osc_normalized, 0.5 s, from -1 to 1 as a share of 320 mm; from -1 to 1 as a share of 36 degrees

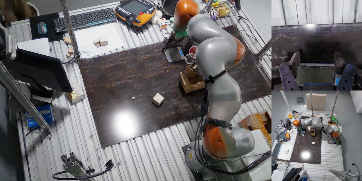R 773 -121 25, 13 -1 -99, -5 -100 0, 65. Camera -88 536 1349, 40 -20 -89, -32 -94 7

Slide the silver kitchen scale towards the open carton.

[-0.047, 0.001, -0.028, 0.000, 0.074, -0.014, -0.63]
